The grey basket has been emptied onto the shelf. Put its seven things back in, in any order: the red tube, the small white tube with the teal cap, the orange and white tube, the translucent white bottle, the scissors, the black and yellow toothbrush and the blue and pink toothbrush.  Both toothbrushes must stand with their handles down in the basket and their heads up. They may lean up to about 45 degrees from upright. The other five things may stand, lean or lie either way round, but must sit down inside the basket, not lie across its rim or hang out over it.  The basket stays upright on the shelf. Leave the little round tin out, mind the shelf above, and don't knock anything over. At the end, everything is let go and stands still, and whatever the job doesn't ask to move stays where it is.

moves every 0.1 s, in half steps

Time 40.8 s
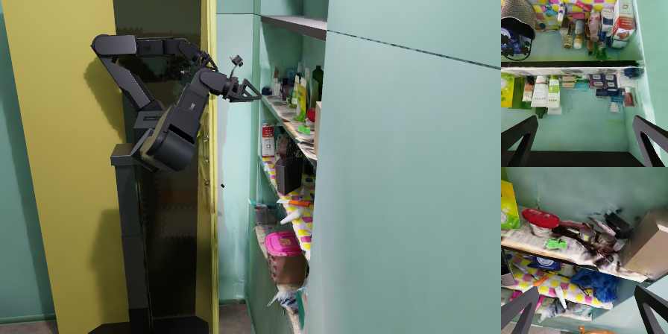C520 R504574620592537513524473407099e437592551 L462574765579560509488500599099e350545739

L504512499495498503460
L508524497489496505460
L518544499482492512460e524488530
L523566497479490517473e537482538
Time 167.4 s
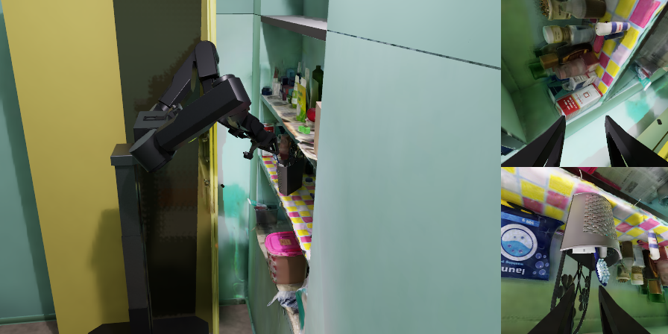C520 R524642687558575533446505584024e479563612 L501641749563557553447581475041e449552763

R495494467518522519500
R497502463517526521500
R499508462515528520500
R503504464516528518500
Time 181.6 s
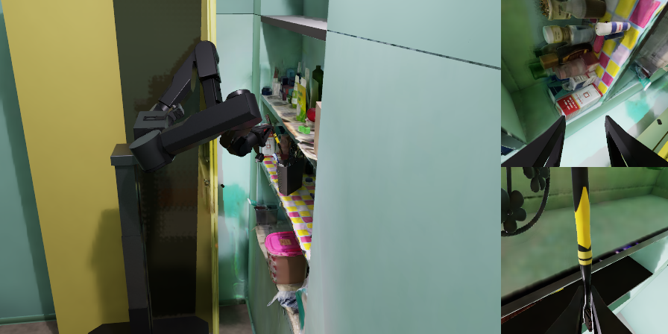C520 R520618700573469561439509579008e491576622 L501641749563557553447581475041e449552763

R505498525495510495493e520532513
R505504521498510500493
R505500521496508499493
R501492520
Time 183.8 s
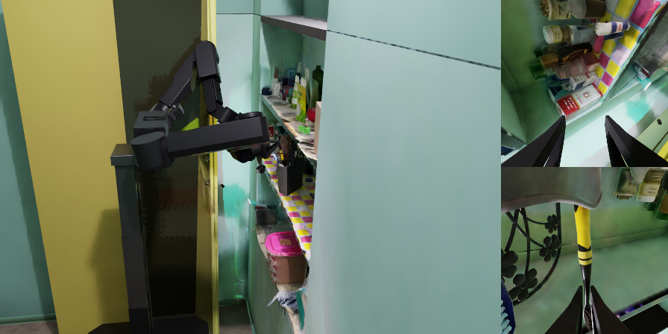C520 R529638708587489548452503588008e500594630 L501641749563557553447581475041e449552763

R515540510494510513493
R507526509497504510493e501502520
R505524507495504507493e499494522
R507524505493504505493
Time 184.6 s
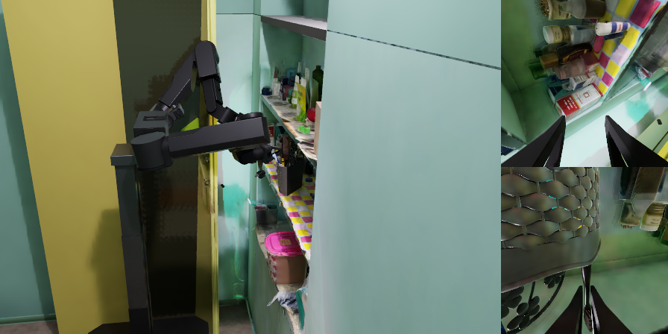C520 R532647709591501542458504591008e500596636 L501641749563557553447581475041e449552763

R503516505495504503493e497494520
R504522503495504505493e497494520
R502514502
hold
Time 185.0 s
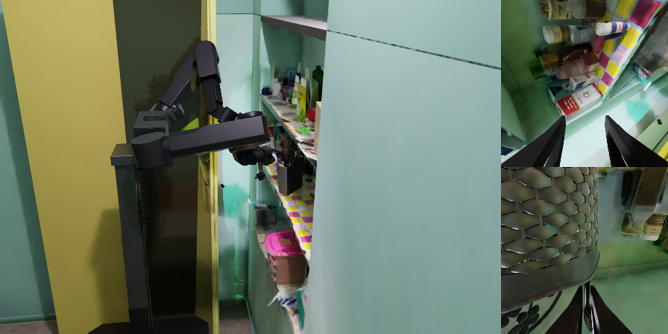C520 R533650710592504540460505592008e500596639 L501641749563557553447581475041e449552763

hold
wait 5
R500498500498500502514
R500498500498500502514
R500494502500500498511
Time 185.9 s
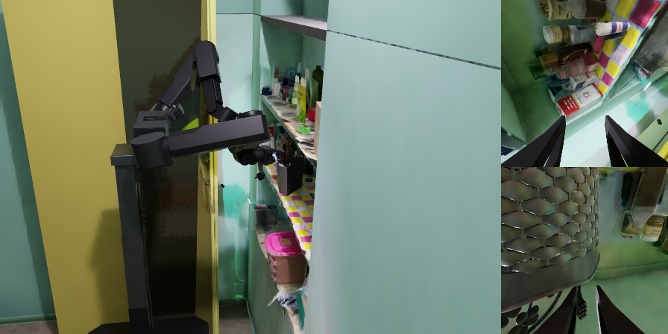C520 R533650710592505540460506591020e500595640 L501641749563557553447581475041e449552763

hold
R500504500
R500504500
hold
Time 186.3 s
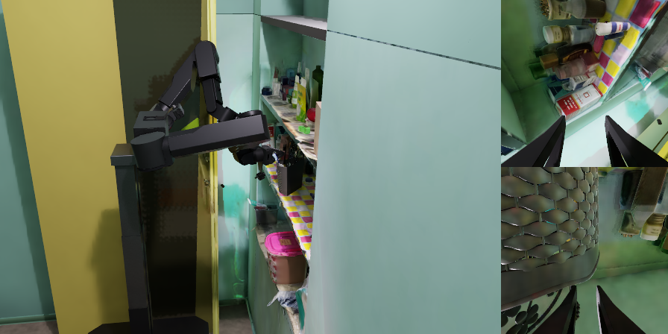C520 R533650710592504540460506591020e500595639 L501641749563557553447581475041e449552763

R485502494500496502500
R467500487499494504500
R445500474497486508500
R444496468497482508500
R462486468498486502500
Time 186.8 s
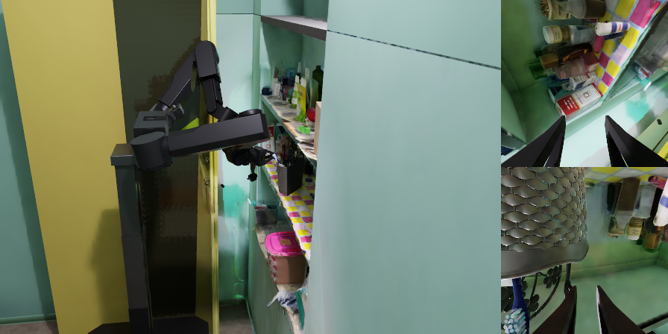C520 R524651708588509547453506588020e499594636 L501641749563557553447581475041e449552763

R470492471498488502500
R472498472497488506500
R474494468497490504500e488466472
R480490473498490502500e487468476
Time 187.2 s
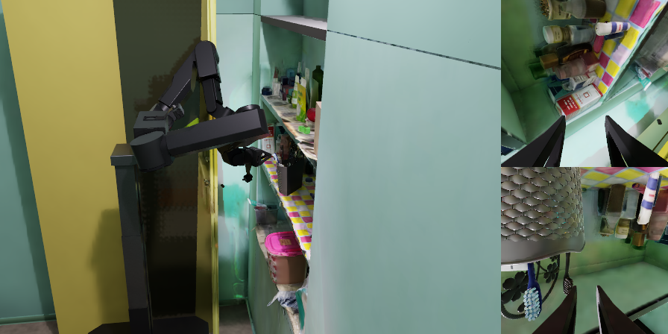C520 R518650704583512555444506583020e498589632 L501641749563557553447581475041e449552763

R487494480498494502500
R491496479500496502500
R491498480
R489494476498496500500
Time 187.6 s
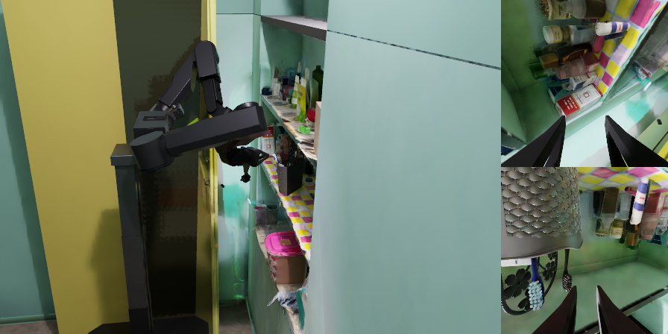C520 R516650703581514557442506581020e497587630 L501641749563557553447581475041e449552763

R489494478500494502500
R489492478500494502500
R495494481
R498494486
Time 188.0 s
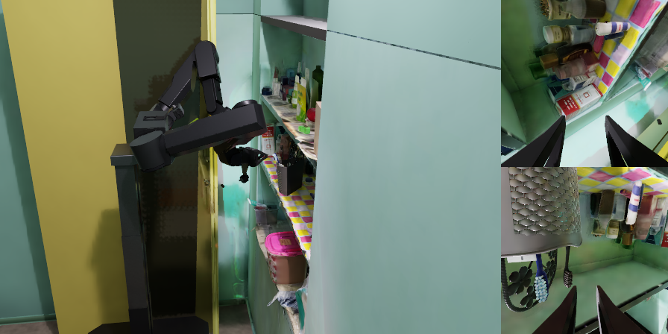C520 R514650701578515560439506579020e496585628 L501641749563557553447581475041e449552763

R499496490
R499496490
R499496490
R499496490
R501496492
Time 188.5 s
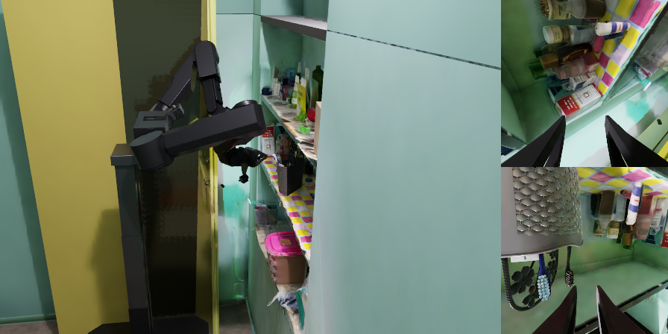C520 R514650700578516560439505579020e496585627 L501641749563557553447581475041e449552763

R501496496
hold
hold
hold
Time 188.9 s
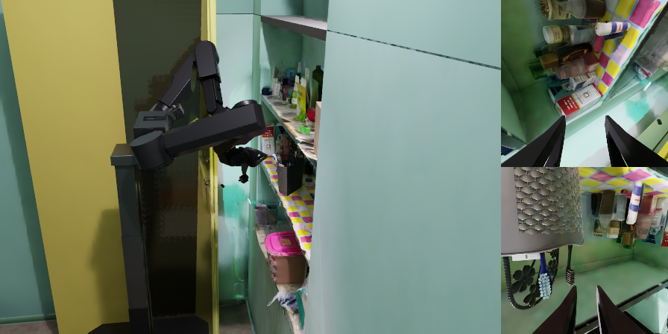C520 R514649700578516560439506579020e496584627 L501641749563557553447581475041e449552763

hold
hold
hold
hold
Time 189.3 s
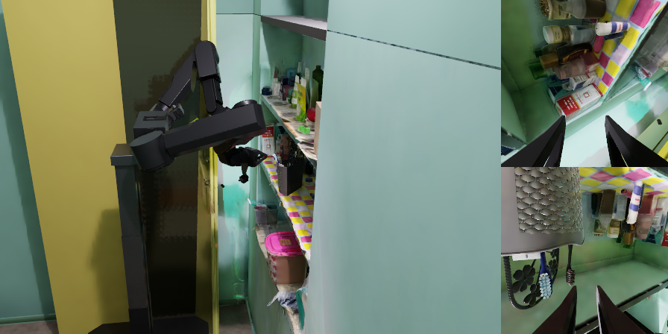C520 R514649700579515560439506579020e496584627 L501641749563557553447581475041e449552763

hold
hold
hold
hold
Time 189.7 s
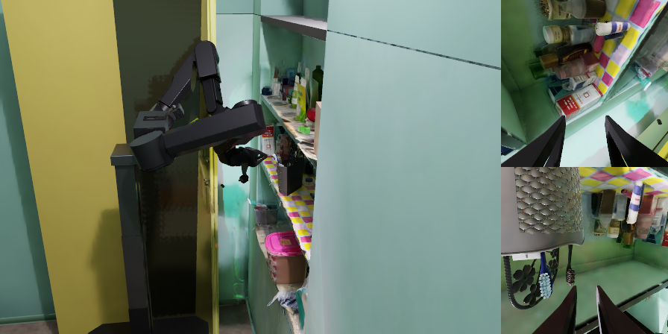C520 R514649700579515560439506579020e496584627 L501641749563557553447581475041e449552763

done
